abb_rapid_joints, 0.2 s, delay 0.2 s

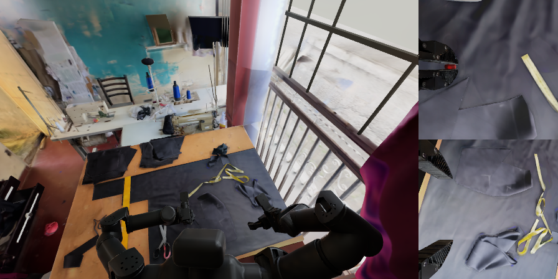R joints 5 -148 28 -150 -112 -3 -5, 303 -281 209, 36 21 -91, 50 -87 0, 105. L joints -60 48 -89 -118 136 4 79, 358 116 53, 18 3 -98, 17 -99 0, 9. Camera -73 -50 1246, 69 2 -72, -1 -100 -3
T_ROB_R: MoveAbsJ [5.4,-147.5,27.6,-150.0,-112.2,-3.3,-4.8], vmax, fine, tool0;
T_ROB_R: g_MoveTo 105.2;
T_ROB_L: MoveAbsJ [-60.3,47.7,-89.2,-118.4,135.6,4.4,79.1], vmax, fine, tool0;
T_ROB_L: g_MoveTo 8.8;

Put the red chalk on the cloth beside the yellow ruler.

T_ROB_L: MoveAbsJ [-62.4,53.0,-88.7,-115.7,135.9,10.5,74.8], vmax, fine, tool0;
T_ROB_L: g_MoveTo 0.0;
